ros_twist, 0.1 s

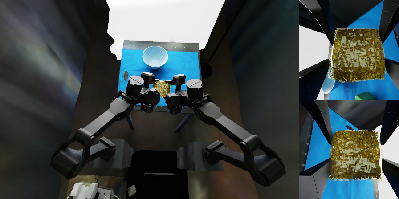R 289 -25 150, 55 65 -52, 69 0 72, 72. L 293 22 153, 55 -65 -53, -69 1 -72, 86. Camera -47 57 878, 37 0 -93, 3 -100 1

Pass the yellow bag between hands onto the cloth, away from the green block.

right_twist: {linear: {x: 0.000, y: 0.000, z: 0.000}, angular: {x: -0.01, y: -0.02, z: 0.02}}
right_gripper: {position: 0.032}
left_twist: {linear: {x: 0.000, y: 0.000, z: 0.000}, angular: {x: 0.01, y: -0.04, z: 0.03}}
left_gripper: {position: 0.046}
